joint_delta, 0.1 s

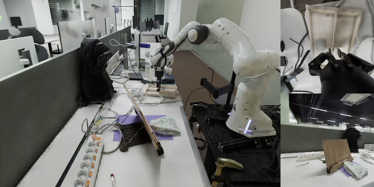R joints -58 58 0 -76 0 132 -48, 395 -611 37, -1 2 -100, 18 98 2, 34. Camera 488 801 604, 4 -92 -40, -100 -5 0

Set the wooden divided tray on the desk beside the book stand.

R501519498511500521504499
